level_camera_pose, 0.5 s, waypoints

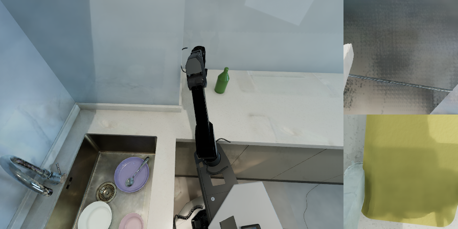R 172 713 831, 7 91 40, 98 1 -18, 77. L 99 618 -379, -93 35 -13, -12 3 99, 101. Camera 964, 0 80 60, 100 0 0
R543678458507591540598501482077 L525654155407535487488503599101

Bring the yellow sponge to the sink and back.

R544683460507592540598500482038
